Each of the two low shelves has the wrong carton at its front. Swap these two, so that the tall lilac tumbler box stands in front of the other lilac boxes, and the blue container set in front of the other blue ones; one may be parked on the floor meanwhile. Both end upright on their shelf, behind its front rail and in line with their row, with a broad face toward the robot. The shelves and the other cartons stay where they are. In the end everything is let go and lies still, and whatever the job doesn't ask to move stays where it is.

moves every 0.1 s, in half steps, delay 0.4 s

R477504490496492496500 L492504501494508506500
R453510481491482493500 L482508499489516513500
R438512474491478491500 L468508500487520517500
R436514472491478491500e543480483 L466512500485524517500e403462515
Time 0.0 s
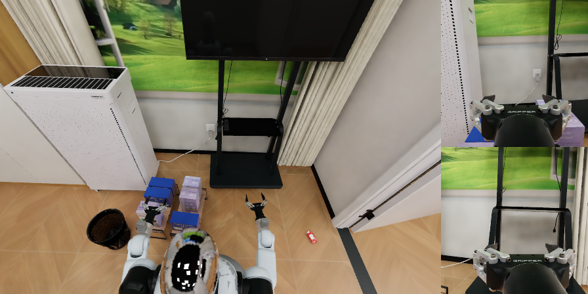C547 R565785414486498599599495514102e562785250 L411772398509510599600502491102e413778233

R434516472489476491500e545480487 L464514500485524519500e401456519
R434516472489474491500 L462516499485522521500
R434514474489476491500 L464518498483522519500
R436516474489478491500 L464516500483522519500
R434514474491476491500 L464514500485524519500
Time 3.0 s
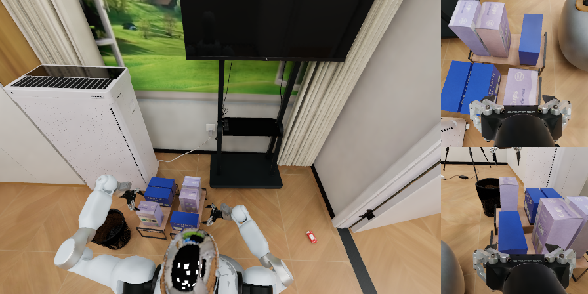C547 R475815384421558518519496598102e580777290 L381799394537593507500507400102e356729298

R486510501498494498500 L496508500496506506500
R488512501498496496500 L500506502498506504500
R488510501498496496500 L502508500496506502500
R488508499498494498500 L500506500496506504500
R490508501 L500506498496504504500
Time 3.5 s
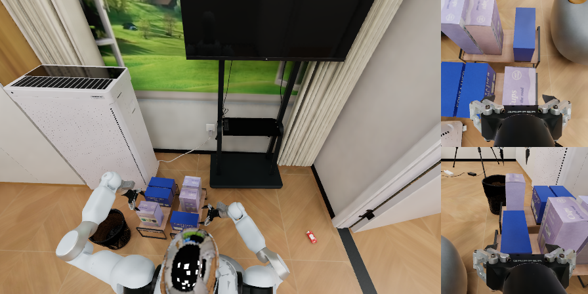C547 R471818383421560512513498599102e577777296 L380801394532595501494503400102e356724303

R494506502
R498504500
hold
hold
R480518499 L504520500
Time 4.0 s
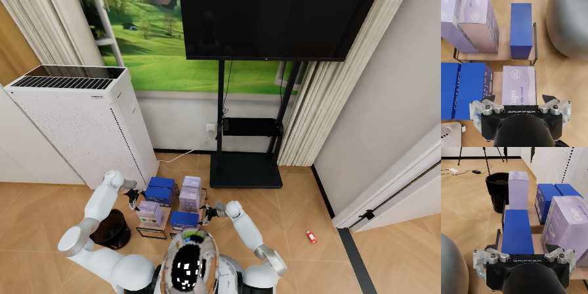C547 R469819383422561508510499599102e575776299 L380802394530595497491500400102e357723306

R460534497 L508538499500502500500
R443542492 L512554495
R443546494 L514558493
R444546498 L512556493e502498506
R446546500 L512552495e503494510
R454538501 L506540496
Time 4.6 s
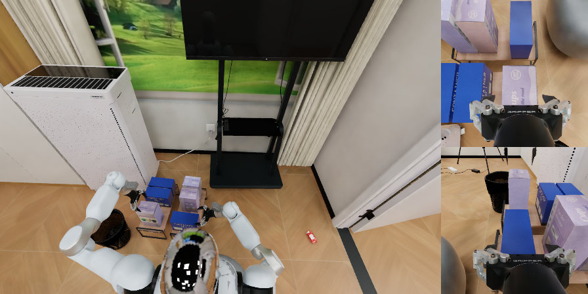C547 R463824384422562509510498599102e571778300 L382807394530595497490500401102e357724306

R464530502e479496521 L506532498
R482518503498500498460e495494518 L504518498500502500460
R496508500498498498460 L500508498500502500460
R500500502500500500460 L498502500500500500460
R500500498500500500460 L498504500500498500460
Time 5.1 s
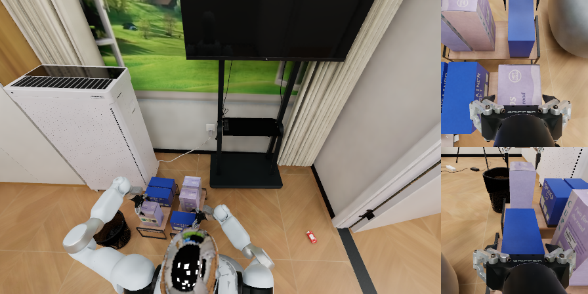C547 R450834384421561509510499599102e561780302 L385819394530595497490500401102e358725308

R500500498500500500460 L498504500500498500460
R500500498500500500460 L498504500500500500460
L498504500
R500482498 L498486500
R500464498 L498468500
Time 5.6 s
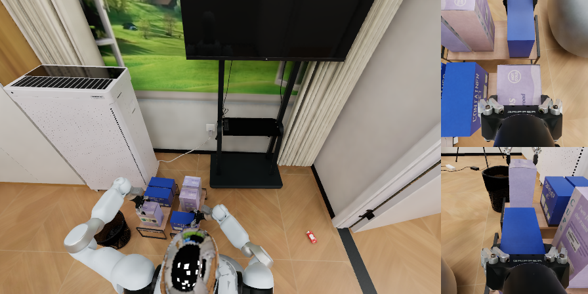C547 R449835384422562508510500600083e560780304 L385820393530595497489500401082e358725308

R512434499 L506438502
R524412504 L512418505
R519434511 L511442509e492472495
R503468510e515490509 L505476510e496482500
R496490502e509494507 L498496502
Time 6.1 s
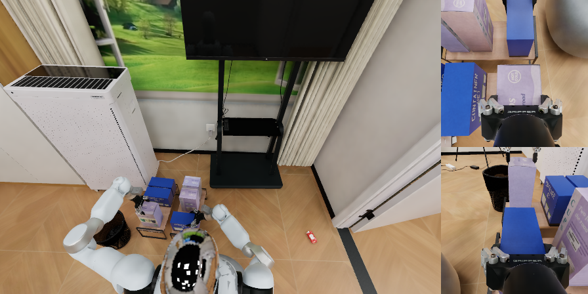C547 R450833382423563507510501599083e562779304 L385817392529595495489498401082e358724308

R498492504 L498496502
R498490506 L500494504
R498490506 L500494504
R498490504 L500494504
R498492504 L500496504
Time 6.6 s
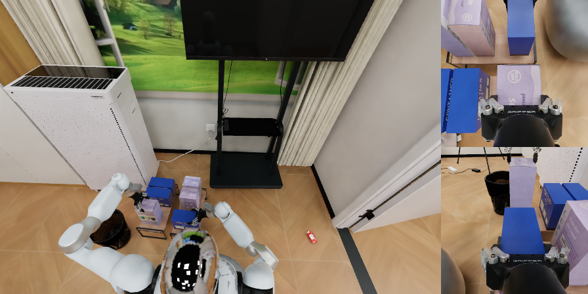C547 R453824383422563508510500600083e567777305 L386809393530595496489499401081e357720307

R498496502
hold
hold
hold
hold
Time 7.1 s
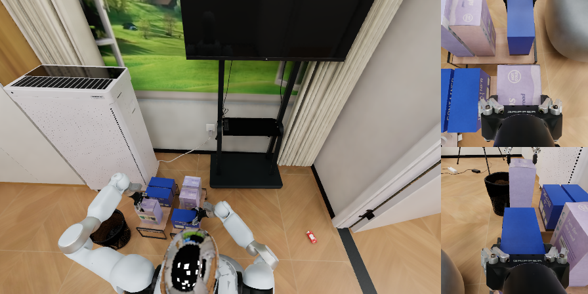C547 R453823383422562508510500600083e567777305 L386808393530595496489499401081e357720307

R526492498 L524500496
R552486494 L549500491
R572484495 L567502485
R570484493 L569504483
R568482491 L569504481
R570484491 L571506481
R570484491 L573506481e503494512
R570484493 L573506483e505494514
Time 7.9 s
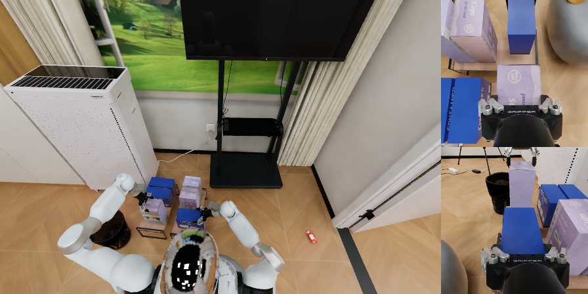C547 R463820383422562508510500600083e574775302 L396808392530595497490500401081e357720306

R570484491 L571504485
R572484493 L571502485
R570486493 L573502485
R570484493 L573504485
R560488492 L573504487
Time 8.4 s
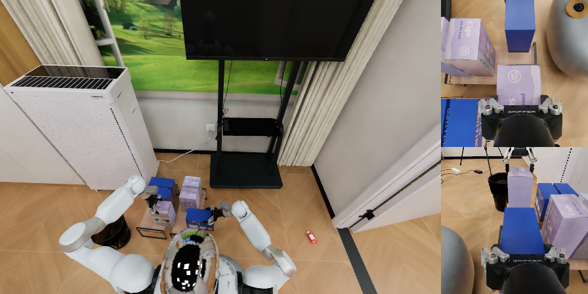C547 R482815381422562508510499600083e586771296 L415808389530595497490500400081e357720308

R550492495 L571504487
R526496494 L571506487
R510500497 L571508487
R500502496 L567522487e520506533
R502502496 L563534488e522508533
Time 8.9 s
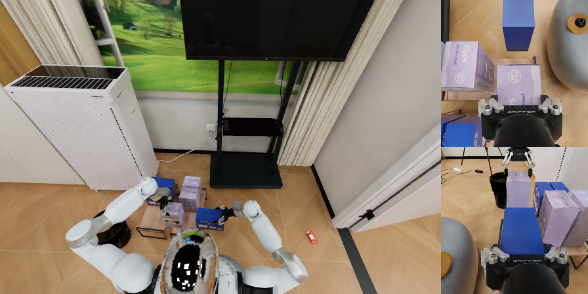C547 R496811380422562508510499600083e594766292 L430808387530595497490500400081e360722313

R502502496 L541544487
R502502496 L528550492
L509548491
L501540492
L500522496
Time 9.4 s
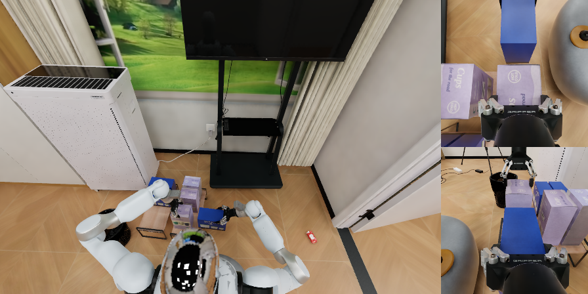C547 R498810380422562508510499600083e596765291 L448813385530595498489501401081e364725319

L502510496
L502506496498500500522
L502506496498500500522
R496480500 L502482496500500502519
R492458501 L500456496500500502506
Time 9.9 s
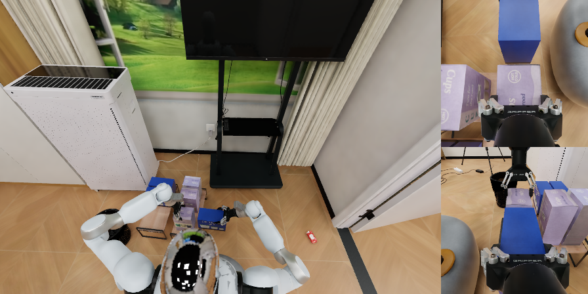C547 R498811379422562508510499600083e596765291 L449819385530595497490500401081e366727321

R488430505 L500426500
R486418507 L498410502
R484410507 L498402504
R484410507 L498402502
R486410507 L498402502
